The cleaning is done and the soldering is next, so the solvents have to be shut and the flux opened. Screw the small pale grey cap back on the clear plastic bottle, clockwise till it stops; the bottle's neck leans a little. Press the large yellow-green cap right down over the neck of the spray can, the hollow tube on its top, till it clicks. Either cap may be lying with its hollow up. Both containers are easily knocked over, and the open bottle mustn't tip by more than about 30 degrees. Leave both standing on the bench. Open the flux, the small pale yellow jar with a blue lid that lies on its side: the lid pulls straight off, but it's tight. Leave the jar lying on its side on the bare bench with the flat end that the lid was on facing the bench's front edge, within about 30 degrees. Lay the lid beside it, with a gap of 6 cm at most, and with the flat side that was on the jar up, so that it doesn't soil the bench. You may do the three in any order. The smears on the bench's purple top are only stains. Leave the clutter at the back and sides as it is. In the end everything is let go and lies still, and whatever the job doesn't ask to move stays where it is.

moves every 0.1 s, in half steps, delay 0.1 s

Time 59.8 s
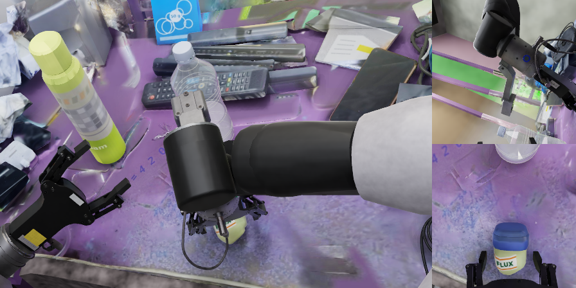C553 R472677345496597525598500518069e546585303 L438638350582475552539590480070e364629245

R502510500
hold
hold
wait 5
R502500500500500500460
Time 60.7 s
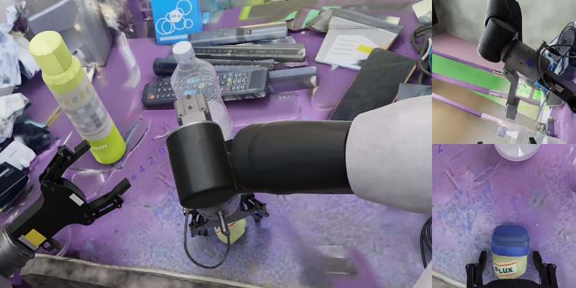C553 R472679346496597523598500518069e544586303 L438638350582475552539590480070e364629245

R502500500500500500460
R500500500500500500460
R500500500500500500460
R500500500500500500460
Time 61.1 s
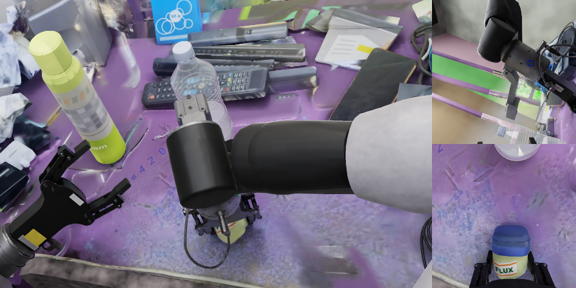C553 R472679346496597523598500518048e545586303 L438638350582475552539590480070e364629245

R500500500500500500460
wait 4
R500476500504500501490
R500454500509500505490
R494424503516494526490
